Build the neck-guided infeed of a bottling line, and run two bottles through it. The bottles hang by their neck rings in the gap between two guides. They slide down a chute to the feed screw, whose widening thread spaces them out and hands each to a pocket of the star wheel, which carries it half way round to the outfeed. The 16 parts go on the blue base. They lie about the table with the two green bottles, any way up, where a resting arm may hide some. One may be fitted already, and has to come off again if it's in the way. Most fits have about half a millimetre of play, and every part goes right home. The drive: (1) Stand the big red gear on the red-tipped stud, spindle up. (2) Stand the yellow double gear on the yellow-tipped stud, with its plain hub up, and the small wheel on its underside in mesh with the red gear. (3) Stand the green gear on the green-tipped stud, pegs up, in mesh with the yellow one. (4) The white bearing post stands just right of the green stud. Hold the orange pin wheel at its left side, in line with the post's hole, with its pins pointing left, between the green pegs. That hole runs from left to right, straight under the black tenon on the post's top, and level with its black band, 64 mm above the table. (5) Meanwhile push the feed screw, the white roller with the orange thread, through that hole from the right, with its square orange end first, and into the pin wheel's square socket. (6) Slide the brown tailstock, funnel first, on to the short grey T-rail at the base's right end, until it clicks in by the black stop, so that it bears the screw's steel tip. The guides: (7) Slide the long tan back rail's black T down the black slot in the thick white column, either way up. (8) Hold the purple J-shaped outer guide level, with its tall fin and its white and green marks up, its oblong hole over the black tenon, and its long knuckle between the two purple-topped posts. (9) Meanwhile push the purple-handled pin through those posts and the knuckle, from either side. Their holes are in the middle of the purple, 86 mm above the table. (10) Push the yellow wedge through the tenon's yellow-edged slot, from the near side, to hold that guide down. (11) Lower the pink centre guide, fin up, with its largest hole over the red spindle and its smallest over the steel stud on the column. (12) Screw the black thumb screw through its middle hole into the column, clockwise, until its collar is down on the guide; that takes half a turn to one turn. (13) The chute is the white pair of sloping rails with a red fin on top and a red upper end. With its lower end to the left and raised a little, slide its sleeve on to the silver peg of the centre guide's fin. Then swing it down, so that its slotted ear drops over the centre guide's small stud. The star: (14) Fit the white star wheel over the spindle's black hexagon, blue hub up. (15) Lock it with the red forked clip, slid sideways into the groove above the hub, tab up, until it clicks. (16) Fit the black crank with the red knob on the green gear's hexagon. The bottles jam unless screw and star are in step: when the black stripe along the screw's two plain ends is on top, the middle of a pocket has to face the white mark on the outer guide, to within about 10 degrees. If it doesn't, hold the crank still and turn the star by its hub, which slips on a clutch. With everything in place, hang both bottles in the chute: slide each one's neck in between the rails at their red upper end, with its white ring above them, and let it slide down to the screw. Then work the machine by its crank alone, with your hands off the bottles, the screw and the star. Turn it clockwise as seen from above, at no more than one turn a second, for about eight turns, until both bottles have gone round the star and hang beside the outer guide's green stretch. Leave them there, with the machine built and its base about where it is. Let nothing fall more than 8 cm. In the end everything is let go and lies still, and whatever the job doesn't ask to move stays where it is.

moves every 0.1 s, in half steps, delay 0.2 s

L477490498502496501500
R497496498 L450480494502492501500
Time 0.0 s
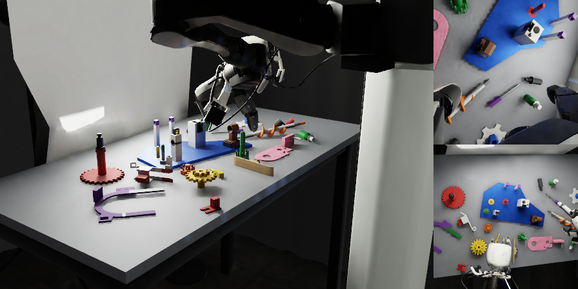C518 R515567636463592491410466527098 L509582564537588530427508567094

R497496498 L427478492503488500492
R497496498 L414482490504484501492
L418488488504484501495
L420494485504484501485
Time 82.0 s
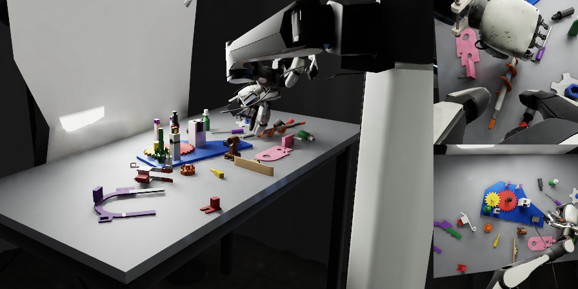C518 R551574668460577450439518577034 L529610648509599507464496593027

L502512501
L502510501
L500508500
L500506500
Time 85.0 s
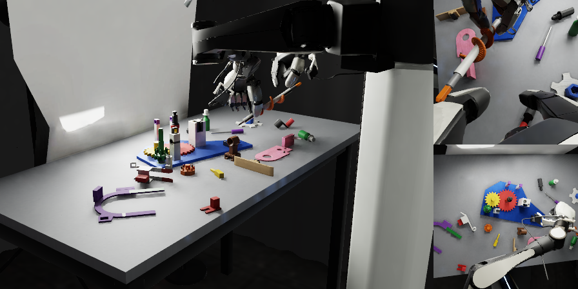C518 R551574668460577450439518577034 L528592634553585493468527591014

L496488482492484460491
L493488483492486463491
L493486483492486463491
R493502475492506504500 L494486484493484461491
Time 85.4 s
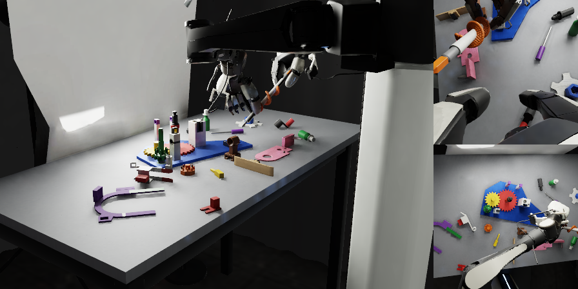C518 R551574668460577450439518577034 L528589630573568493470541586014

R486504451484510508500 L493484485494484459491
R483506427475514512500 L493486485496484460491
R485508418469516512500 L493486485496484460491
R492508443479510509500 L494490491497490476491
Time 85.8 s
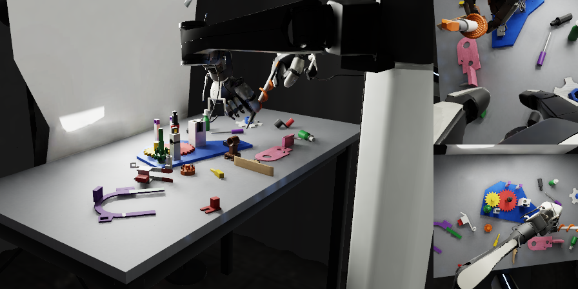C518 R549575662453570447444522580034 L528587626590544497476554581014

R491508447479510509500 L497488490497488476491
R488510438472516512500 L500484486498486469491
R486512426465518515500 L499482480498484462491
R488514423462516515500 L496486478496484460491
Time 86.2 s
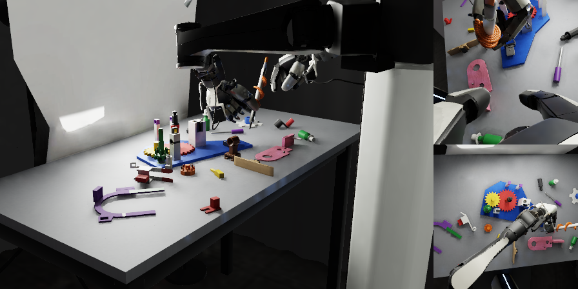C518 R547575653443559443449528581034 L527585624596529503480559578014

R489514429465516515500 L495482479496482460491
R491514430468518514500 L495482479495480462491
R489514429465518515500 L495480477495480462491
R489514426462518515500 L494480474497482463491
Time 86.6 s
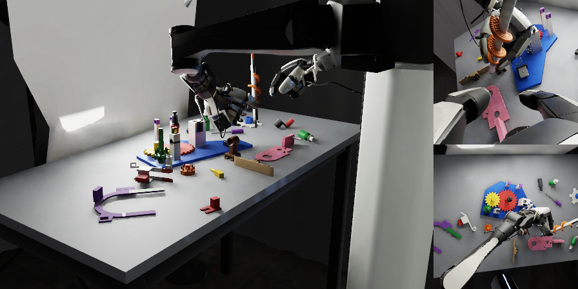C518 R544576642430539440455540580034 L527583619599504512488565575014

R486512426464518516500 L494476467496486470491
R484510425464518516500 L494472464496488478491
R485510424462518515500 L494468467499494487491
R485512421462516515500 L494468471502498494491
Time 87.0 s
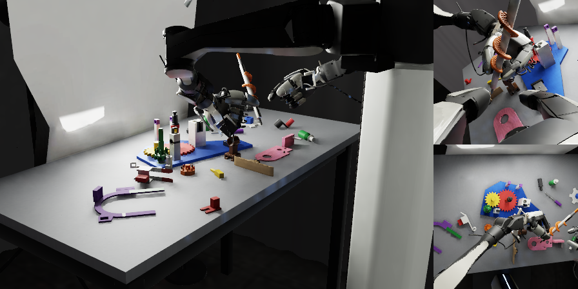C518 R542577629418516445461554575034 L527579612596482523496570572014

R485512418464516516500 L496474475
R485512421467514516500 L497480480
R489510439476508510500 L500486490
R491510447480506508500 L499488492
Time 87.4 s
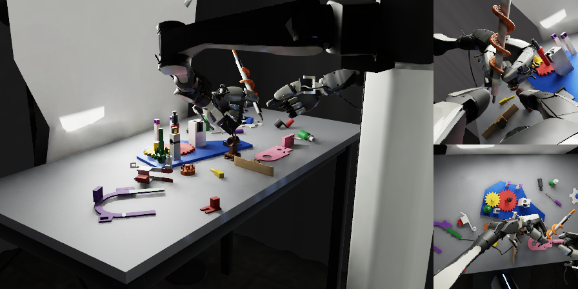C518 R539578619412499453463563568034 L526575607595480524497570572014

R491506457481508506500 L499488492
R493504465487506505500 L499490494
R493504465488504504500 L498492496
R494504471489504505500 L500492497
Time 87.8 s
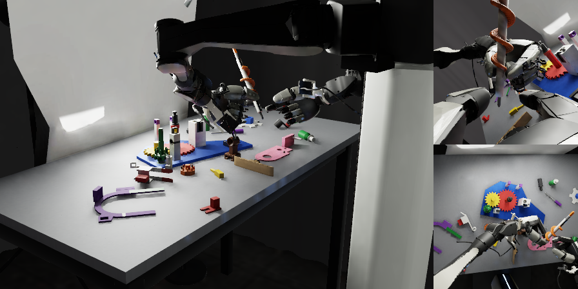C518 R538579611410490458463568563034 L526574605595480523497569572014

R494502474490502503500 L500492497503502500491
R496502475490502503500 L498492499
R495500477493504503500 L498492499
R496500482494502501500 L498492499
